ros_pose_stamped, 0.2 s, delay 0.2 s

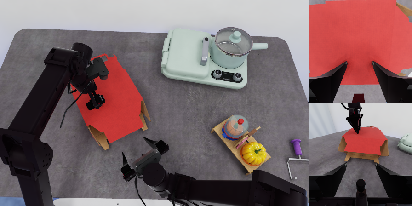R 235 39 100, 77 52 -36, 57 -82 3, 86. L 413 183 136, 10 -18 -98, -89 -46 0, 70. Camera 0 2 850, 48 -4 -88, -2 -100 3
right_pose: {position: {x: 0.2351, y: 0.0392, z: 0.1004}, orientation: {x: -0.784, y: -0.258, z: -0.542, w: 0.156}}
right_gripper: {position: 0.0856}
left_pose: {position: {x: 0.4129, y: 0.1825, z: 0.1356}, orientation: {x: 0.850, y: -0.516, z: 0.088, w: 0.052}}
left_gripper: {position: 0.0697}

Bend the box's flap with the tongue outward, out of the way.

right_pose: {position: {x: 0.2445, y: 0.0446, z: 0.0975}, orientation: {x: -0.791, y: -0.210, z: -0.558, w: 0.138}}
right_gripper: {position: 0.0861}
left_pose: {position: {x: 0.4122, y: 0.1919, z: 0.1237}, orientation: {x: 0.855, y: -0.513, z: 0.068, w: 0.039}}
left_gripper: {position: 0.0703}
